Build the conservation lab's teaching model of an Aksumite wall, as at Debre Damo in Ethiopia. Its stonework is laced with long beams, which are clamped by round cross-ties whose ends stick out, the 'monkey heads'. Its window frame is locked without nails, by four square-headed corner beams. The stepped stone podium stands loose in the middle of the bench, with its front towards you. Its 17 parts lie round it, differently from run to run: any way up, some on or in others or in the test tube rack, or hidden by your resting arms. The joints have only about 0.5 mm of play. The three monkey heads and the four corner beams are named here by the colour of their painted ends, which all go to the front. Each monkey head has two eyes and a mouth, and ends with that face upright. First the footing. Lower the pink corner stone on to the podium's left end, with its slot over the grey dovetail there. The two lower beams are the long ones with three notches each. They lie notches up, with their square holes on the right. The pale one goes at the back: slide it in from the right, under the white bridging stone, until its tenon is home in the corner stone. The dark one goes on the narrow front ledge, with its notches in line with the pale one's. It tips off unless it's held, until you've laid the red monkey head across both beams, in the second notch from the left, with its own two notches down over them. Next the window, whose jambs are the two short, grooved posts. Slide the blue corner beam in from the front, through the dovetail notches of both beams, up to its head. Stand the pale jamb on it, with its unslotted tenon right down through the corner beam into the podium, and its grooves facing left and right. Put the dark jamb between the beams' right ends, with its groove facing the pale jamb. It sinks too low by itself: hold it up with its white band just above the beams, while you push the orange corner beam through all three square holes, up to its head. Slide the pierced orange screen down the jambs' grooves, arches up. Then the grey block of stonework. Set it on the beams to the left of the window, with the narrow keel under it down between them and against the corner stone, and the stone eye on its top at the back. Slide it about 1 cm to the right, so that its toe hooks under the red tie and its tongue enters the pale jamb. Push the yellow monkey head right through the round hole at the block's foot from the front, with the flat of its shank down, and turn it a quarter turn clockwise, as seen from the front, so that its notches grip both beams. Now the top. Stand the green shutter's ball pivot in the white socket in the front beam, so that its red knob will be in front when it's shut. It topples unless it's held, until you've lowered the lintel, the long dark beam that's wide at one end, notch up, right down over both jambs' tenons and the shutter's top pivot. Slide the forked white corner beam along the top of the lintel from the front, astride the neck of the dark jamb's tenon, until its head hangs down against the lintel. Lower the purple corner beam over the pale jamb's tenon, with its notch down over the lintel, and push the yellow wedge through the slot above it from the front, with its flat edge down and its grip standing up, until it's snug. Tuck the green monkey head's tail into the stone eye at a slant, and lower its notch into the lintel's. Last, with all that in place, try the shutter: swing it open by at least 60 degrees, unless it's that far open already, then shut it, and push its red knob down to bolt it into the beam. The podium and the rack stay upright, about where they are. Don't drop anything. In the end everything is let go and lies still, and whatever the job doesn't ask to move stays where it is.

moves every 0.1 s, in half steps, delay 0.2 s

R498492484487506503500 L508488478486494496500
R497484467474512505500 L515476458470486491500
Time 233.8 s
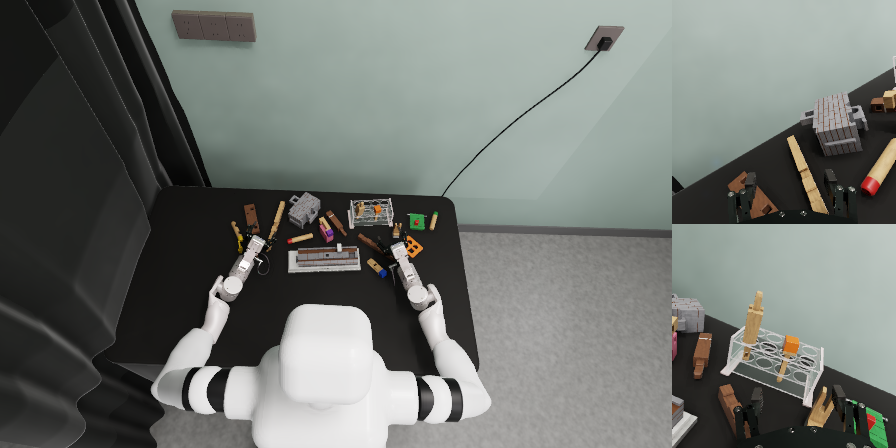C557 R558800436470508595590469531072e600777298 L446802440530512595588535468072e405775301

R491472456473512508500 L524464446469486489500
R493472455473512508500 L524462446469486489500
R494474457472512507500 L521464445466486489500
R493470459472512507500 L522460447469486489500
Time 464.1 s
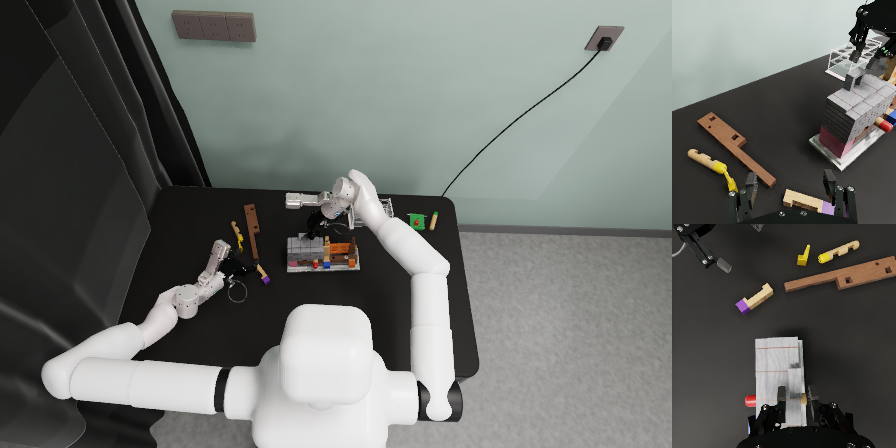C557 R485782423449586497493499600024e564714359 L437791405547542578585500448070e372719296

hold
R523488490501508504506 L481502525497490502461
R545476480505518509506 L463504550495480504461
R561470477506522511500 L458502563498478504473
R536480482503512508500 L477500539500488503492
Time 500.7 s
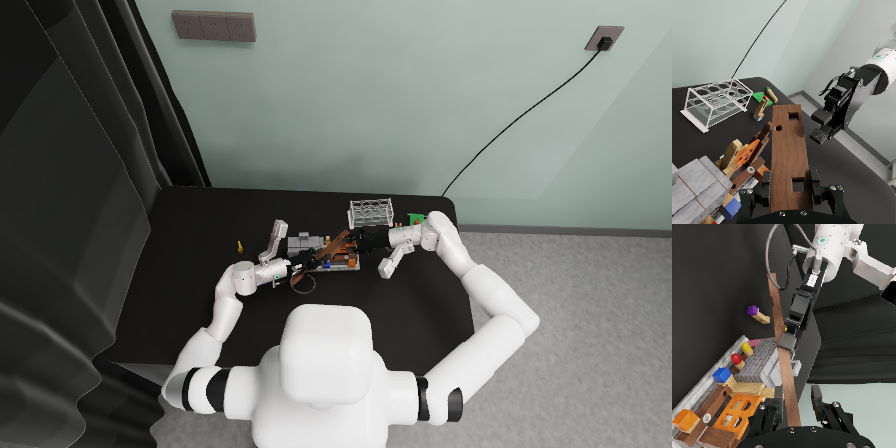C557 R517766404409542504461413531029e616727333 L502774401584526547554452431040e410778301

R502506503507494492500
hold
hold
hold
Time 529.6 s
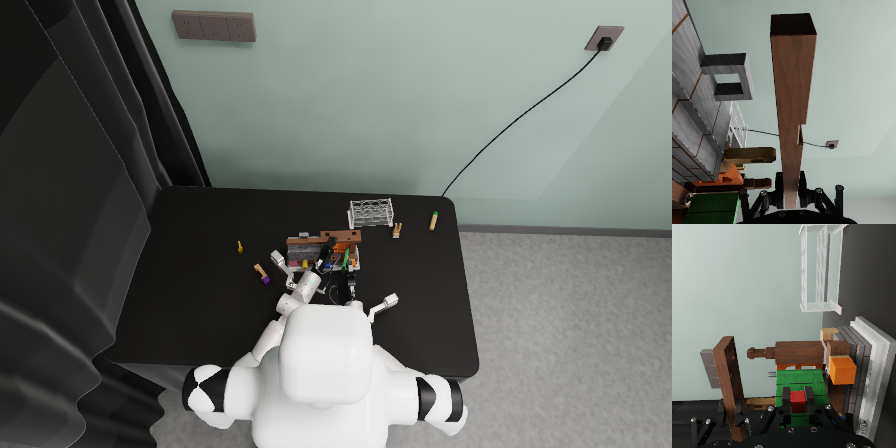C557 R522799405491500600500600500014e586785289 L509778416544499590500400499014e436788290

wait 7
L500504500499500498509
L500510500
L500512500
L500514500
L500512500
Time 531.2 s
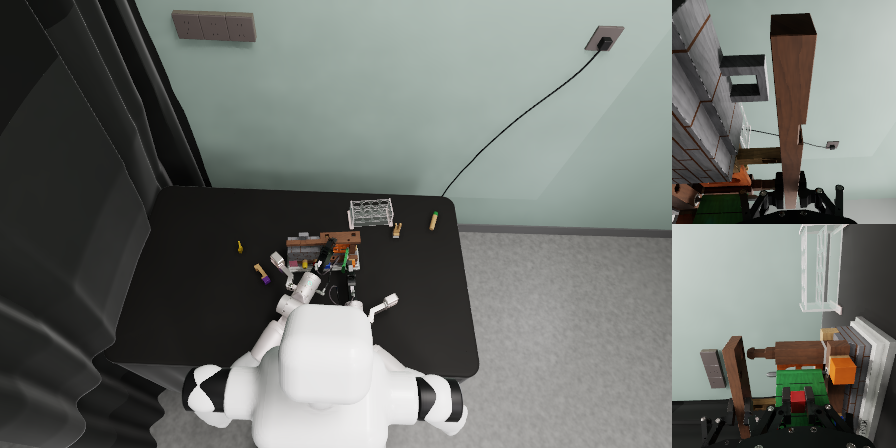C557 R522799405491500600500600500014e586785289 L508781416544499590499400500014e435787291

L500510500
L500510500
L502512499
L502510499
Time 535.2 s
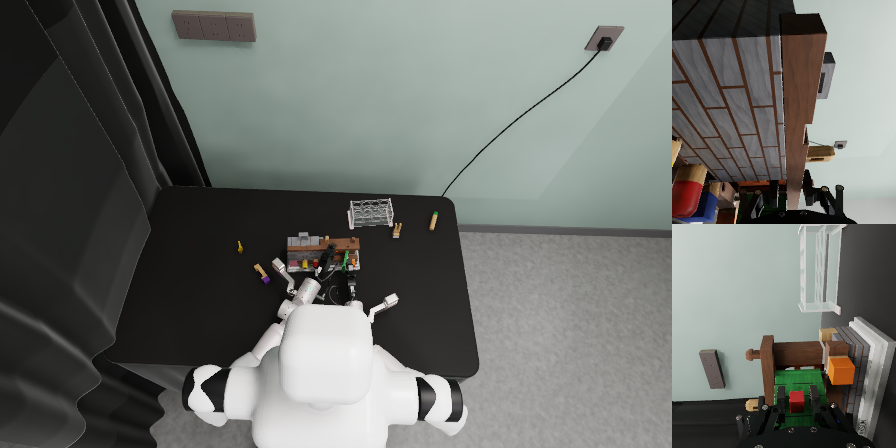C557 R522799405491500600500600500025e587785288 L508792417544500590500400500025e433787291

R501498479 L490498480
R501502476 L488502479
R502500486 L492504486
R501500489 L491502489
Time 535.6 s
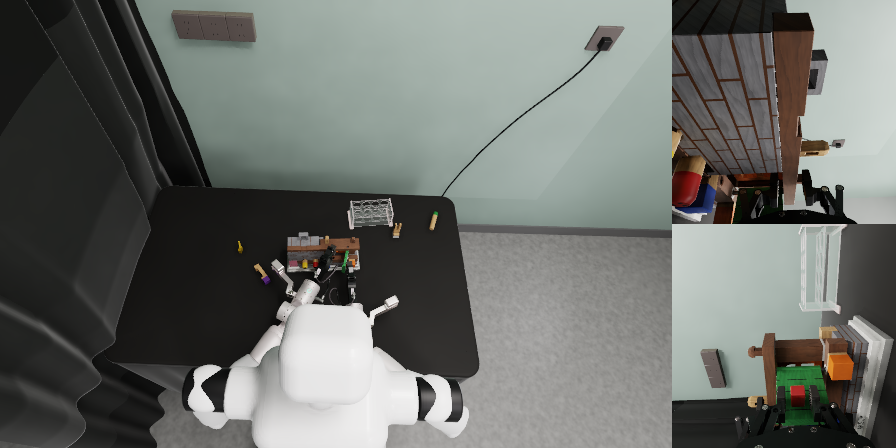C557 R522799402491500600500600500025e587785287 L507791414544499590499400500025e432787289

R501500489 L490502487
R500500484 L490502487
R502500483 L492504486
R500500484 L490502485
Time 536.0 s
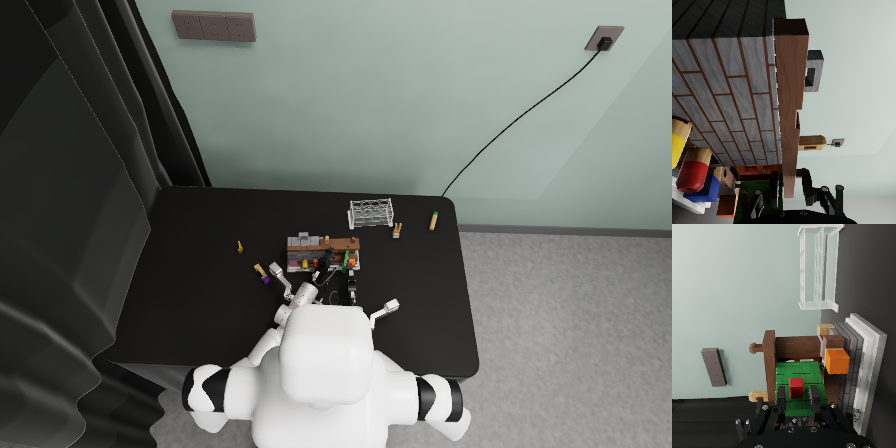C557 R522799400491500600500600500025e588784285 L506791412544500590499400500025e431787287

R501500492e496500485 L493502491
Re496502488 L495502497
hold
hold
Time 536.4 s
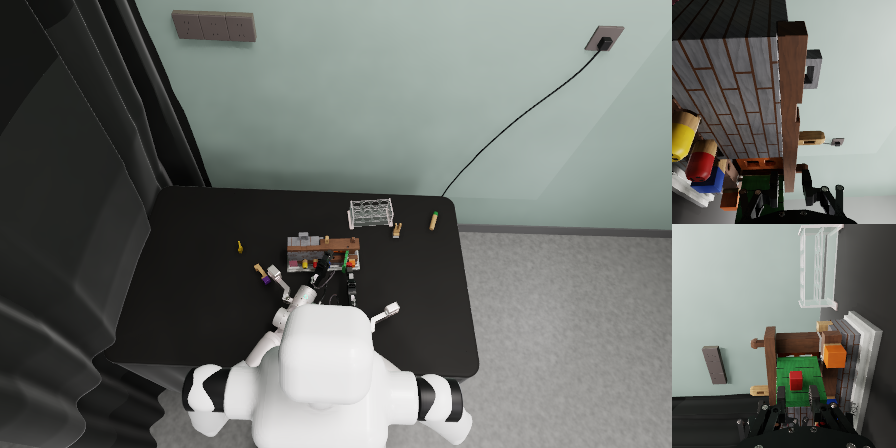C557 R522799398491500600500600500025e588784283 L505792410544500590499400500025e430786285

hold
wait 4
R514490486500496484511
R529478472499492470511
R536474469499490463508
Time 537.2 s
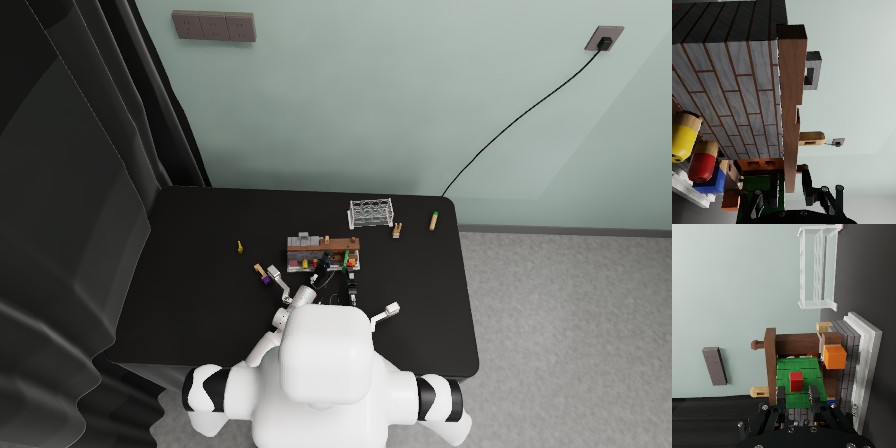C557 R523798398491500600502600500026e590783283 L505792410544500590500400500025e430786285

R535470473499490463500
R535476480500490464500e563454496
R534480486500490464500e555456492
R539490495499492463500
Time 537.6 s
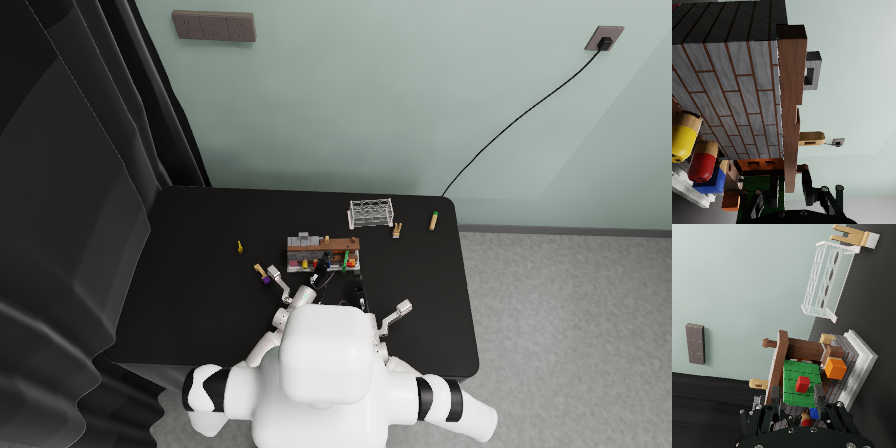C557 R529794392485504599527596500035e604775284 L505792410544500590500400500025e429786285

R538492503500490462500
R536494517500490462500
R537496524502492463500
R539496533500494464500
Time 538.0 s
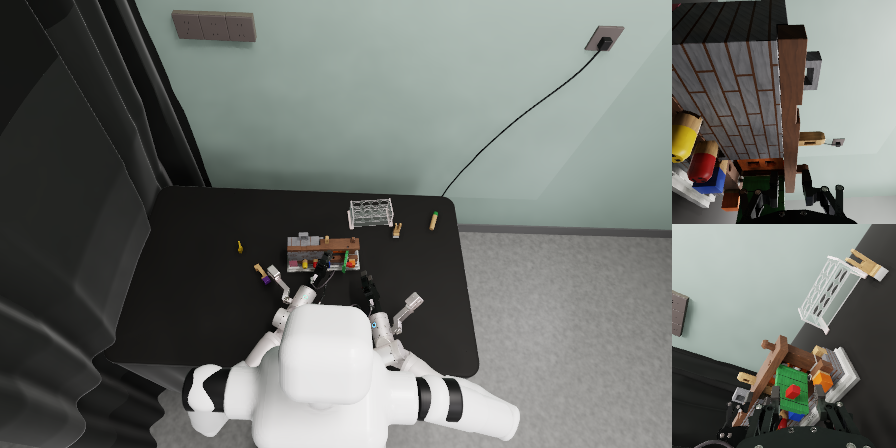C557 R536792392480510597552586502035e614766285 L505792410544500590500400500025e429786285

R541498539499494463500
R543494548497494461500
R546494555496496462500
R547494562494498464500
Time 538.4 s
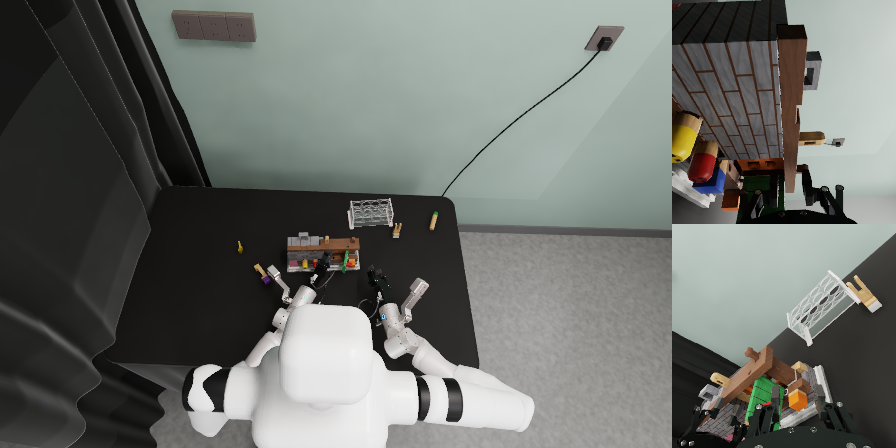C557 R543793398478518596572569504035e620759290 L505792410544500590500400500025e429786285

R546494565493498465500
R532492544497498480500
R532494546497500480500
R535506557489498473500
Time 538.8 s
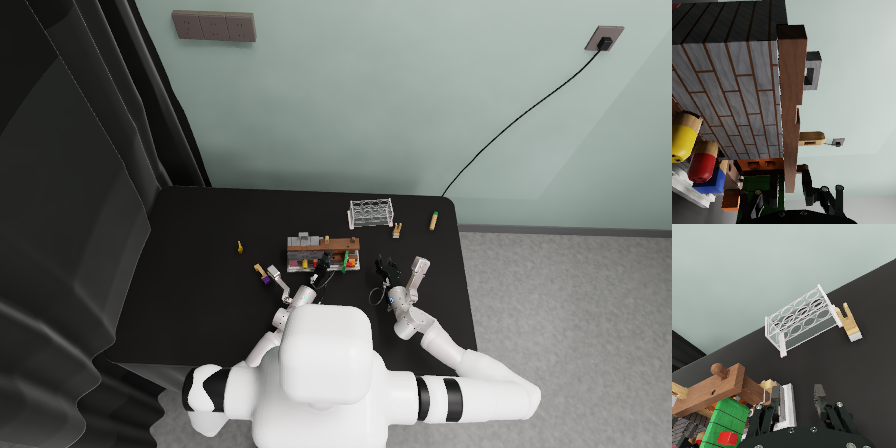C557 R551793409481528594587550503035e622755295 L505792410544500590500400500025e429786285

R531498552494500479500
R531498555495500481500
R530516560491498476500
R531512559493498478500
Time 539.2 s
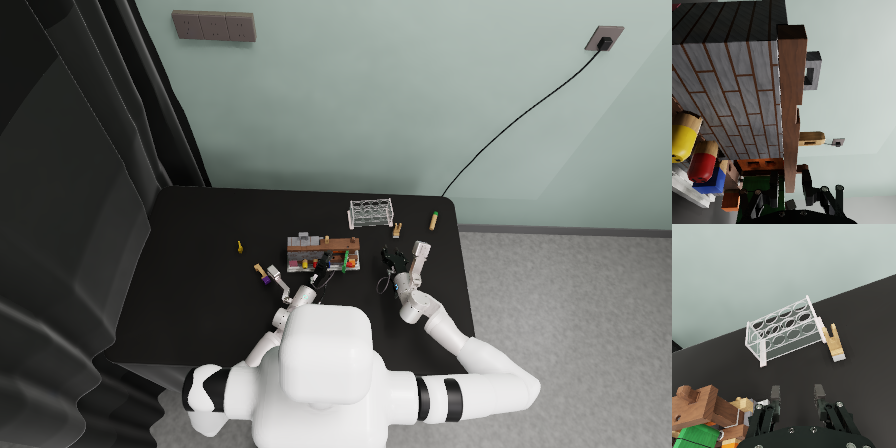C557 R557794419485537592594534502035e621754302 L505792410544500590500400500025e429786285

R526522556494498479500
R523530558495498478500e474518538
R521536555494498479500
R514524537496498488500
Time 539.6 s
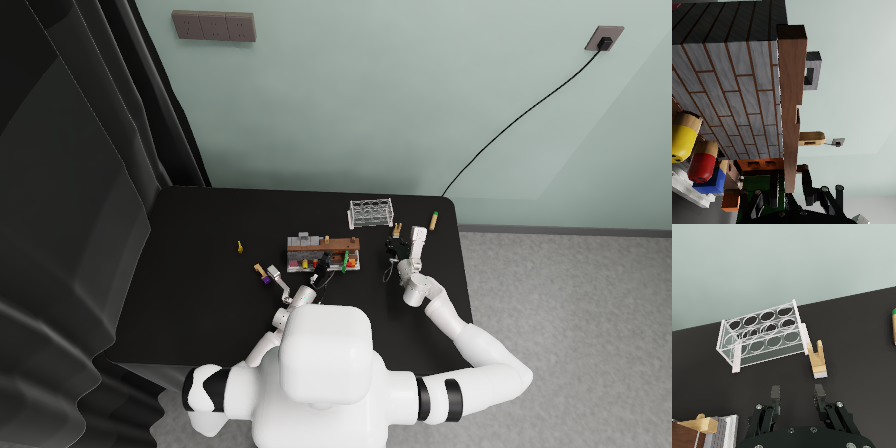C557 R563799431490544589598518502035e618756308 L505792410544500590500400500025e429786285

R512518531497498490500
R512520531496498488500
R511520530497498490500
R509514524498498491500
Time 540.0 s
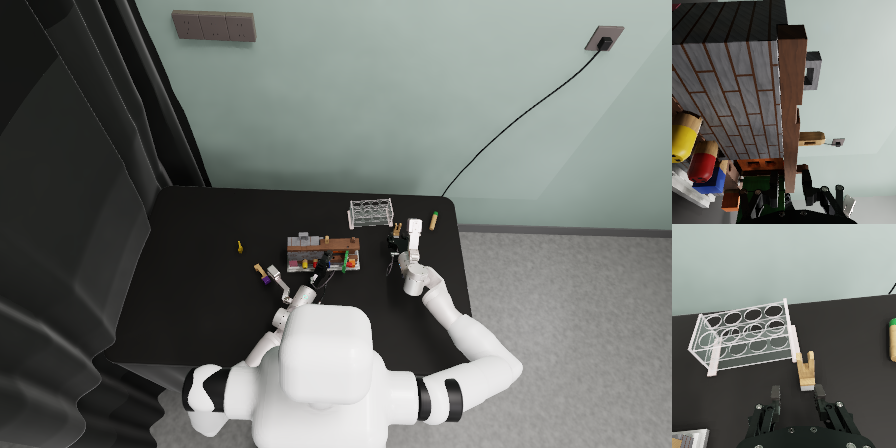C557 R566804438493548588600509503035e615758314 L505792410544500590500400500025e429786285

R508514517498500494500
R507510515499500496500
R506510513498498494500
R506510513
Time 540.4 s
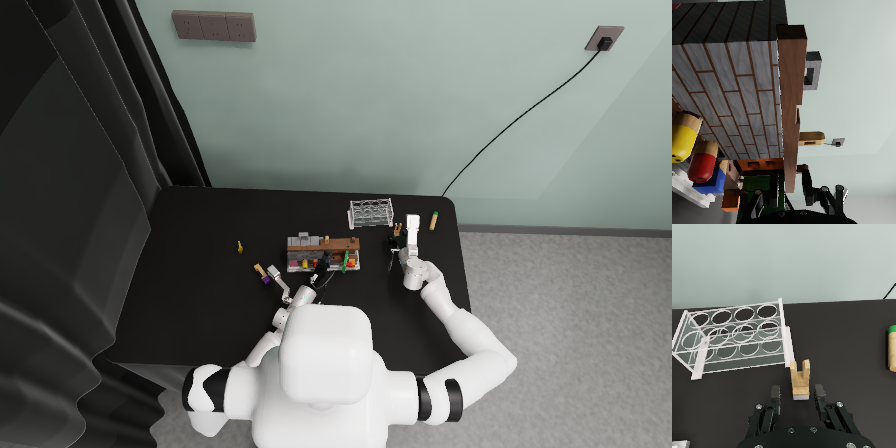C557 R567806442495549587600504504035e612758317 L505792410544500590500400500025e429786285

R506508513499500496500
R504510512499500496500
R502506506
R502504503
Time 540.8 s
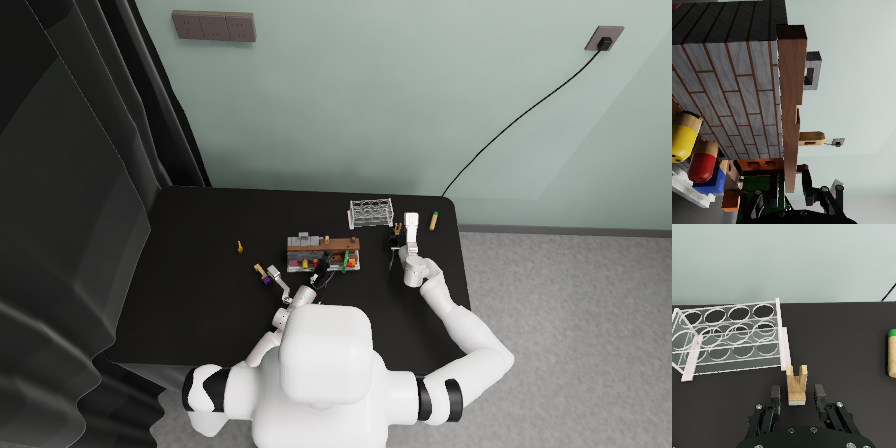C557 R568808444495550587600501504035e611758319 L505792410544500590500400500025e429786285

hold
hold
hold
hold
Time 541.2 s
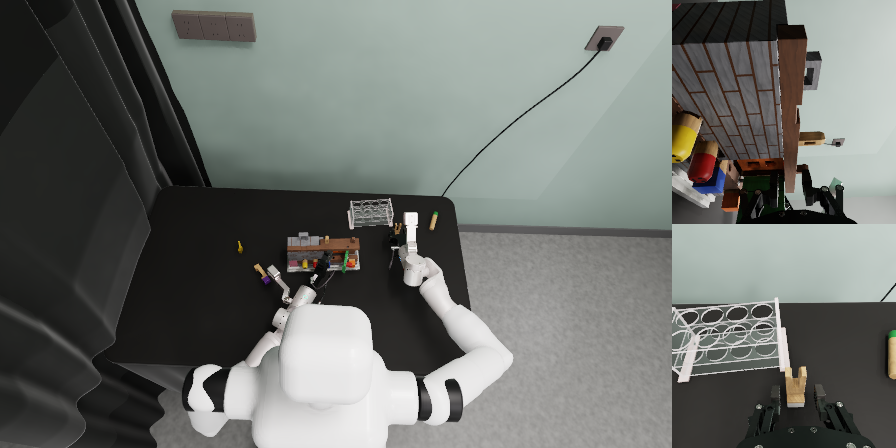C557 R568808444496550587600501505035e610759320 L505792410544500590500400500025e429786285

R499508511
R499514521
R498512520
R500508516
R500508516
R500508516
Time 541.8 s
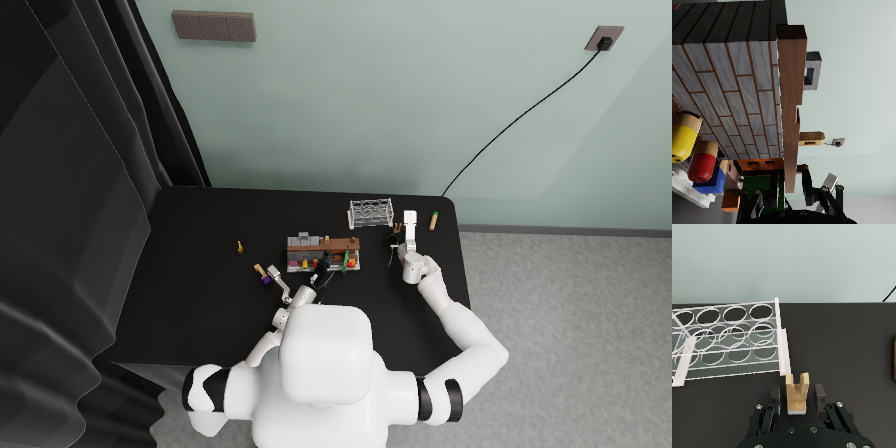C557 R568811448495550586600501505035e608759322 L505792410544500590500400500025e429786285

R500504510
R499504508
R499506511
R500506513
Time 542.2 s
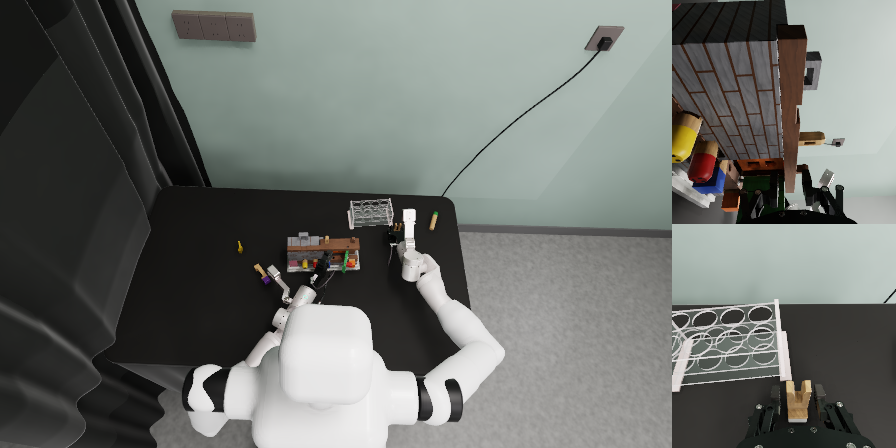C557 R568812450496550586600501505035e606760324 L505792410544500590500400500025e429786285

R502504509499502498464
R501500504499502498464
R498500501500500500477
R500500500500500500479
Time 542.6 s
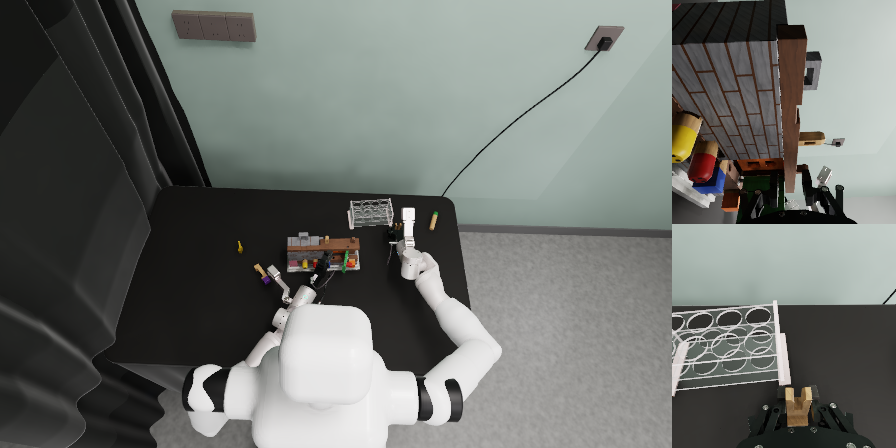C557 R568813452496551586600500504022e605760325 L505792410544500590500400500025e429786285

R502500499500500500479
R502500499500500500479
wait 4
R500484497 L474490493499504498511
R499468496 L446482484499508498511
R500464497 L439482484498508501508
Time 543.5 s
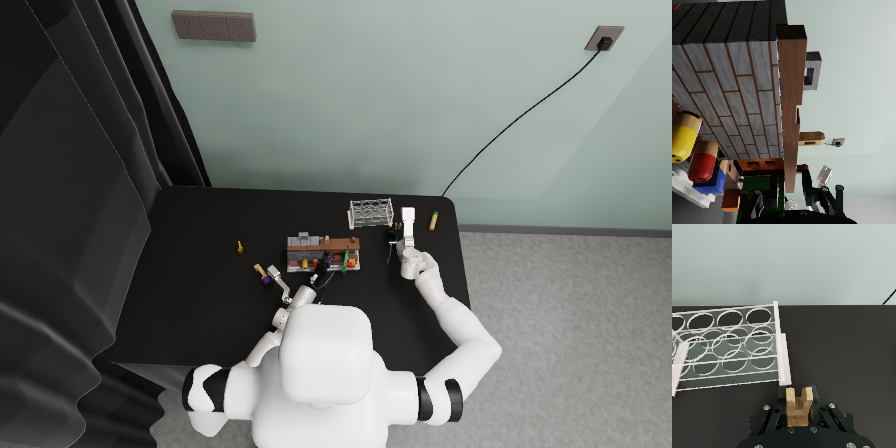C557 R568812451496551586600500504022e606760325 L504791409545500589499400500028e427786284

R491450489498496507490 L467482468497514500500
R483438478494494512490 L490478452498520497500
R486440483496494511490 L498484458499516498500
R482444481496494514490 L493480459500514500500
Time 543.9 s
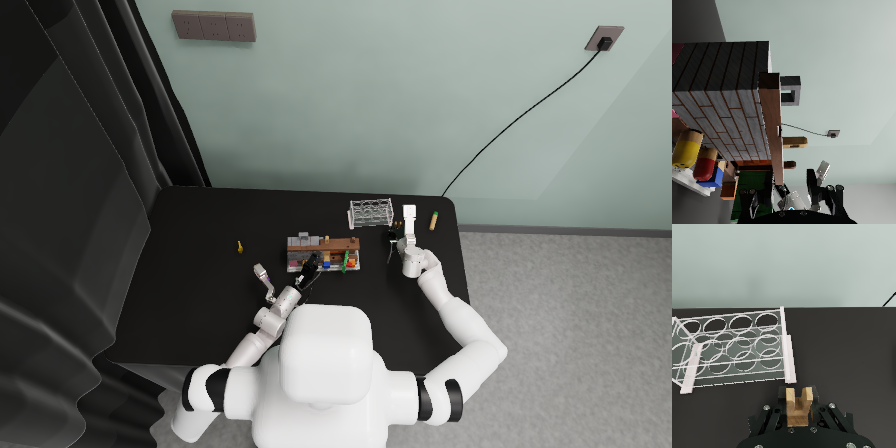C557 R566806449493553585600503506022e608758323 L496787404552500586498400501035e418782281

R476442473491492517490 L493472452500518500500
R474434470492490519490 L489468447500520500500
R486452483496494511490 L492480468500514500500
R480452478492490516490 L507460487502518503500
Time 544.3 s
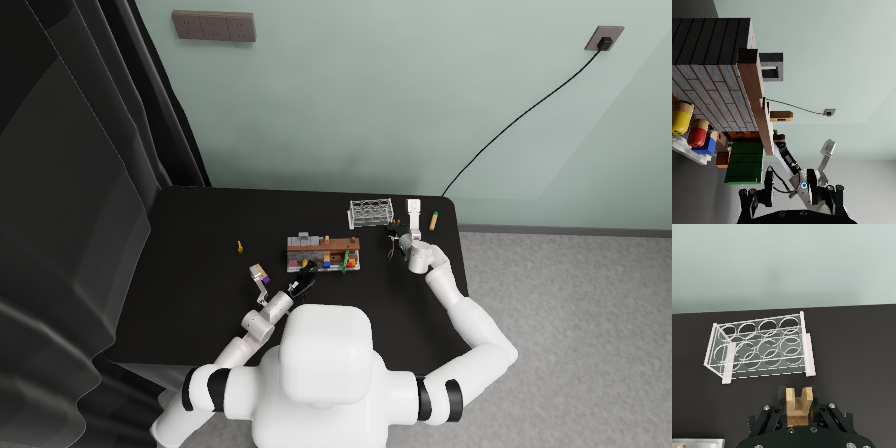C557 R561795443482557580598515511022e613754321 L495782395562500579498400502035e409778278

R462440464485486527490 L521434494502526503500
R460432465485484530490 L513442500507516502500
R458442467485484530490 L502476503504504502500
R460456468485486530490
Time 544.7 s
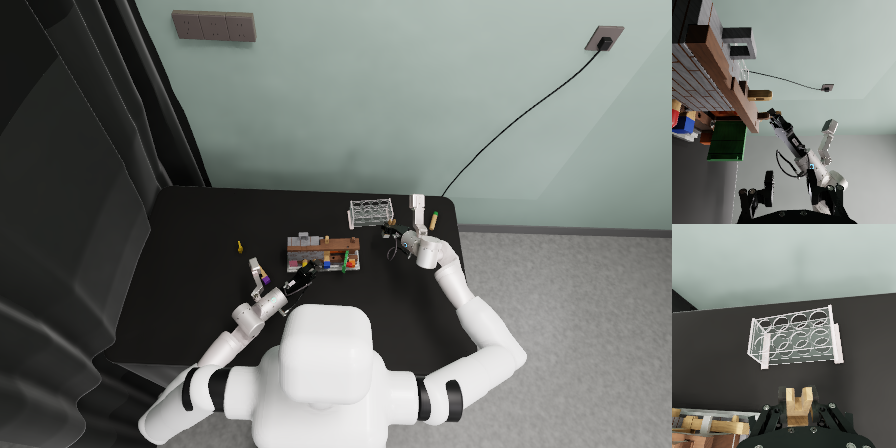C557 R554785436466560573593532517022e616751319 L496774392572501569499400502035e403774279

R456460471485484530490
R455466469484484528490
R458470472484486528490
R455470472484484531490e491510507
